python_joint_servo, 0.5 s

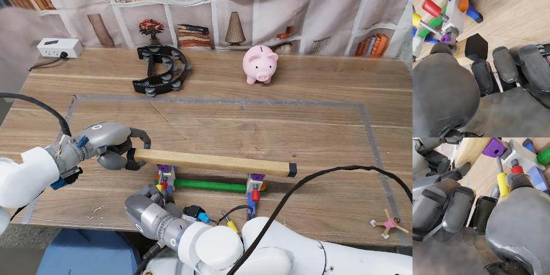R joints -31 -37 -68 -141 -111 36 43, 358 121 137, 87 -2 -49, -4 -100 -2, 13, tips -34 -153 231, -34 -175 231, -9 -140 134, 11 -142 126, 27 -153 114. L joints 83 67 -9 -132 8 8 -20, 435 161 177, -3 -48 -88, 100 -6 0, 26, tips -39 151 227, -39 186 228, -13 148 138, 9 151 137, 24 157 119. Camera 111 -3 786, 53 2 -85, 3 -100 0
right.servo_j([-0.532, -0.653, -1.184, -2.462, -1.945, 0.633, 0.749])
right.gripper.move(0.013)
right.move_thumb(-0.034, -0.153, 0.231)
right.move_index(-0.034, -0.175, 0.231)
right.move_middle(-0.009, -0.140, 0.134)
right.move_ring(0.011, -0.142, 0.126)
right.move_little(0.027, -0.153, 0.114)
left.servo_j([1.442, 1.177, -0.160, -2.297, 0.146, 0.147, -0.357])
left.gripper.move(0.026)
left.move_thumb(-0.039, 0.151, 0.227)
left.move_index(-0.039, 0.186, 0.228)
left.move_middle(-0.013, 0.148, 0.138)
left.move_ring(0.009, 0.151, 0.137)
left.move_little(0.024, 0.157, 0.119)

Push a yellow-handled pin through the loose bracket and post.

right.servo_j([-0.517, -0.652, -1.172, -2.438, -1.946, 0.626, 0.726])
right.gripper.move(0.000)
left.servo_j([1.434, 1.155, -0.158, -2.298, 0.164, 0.147, -0.379])
left.gripper.move(0.000)
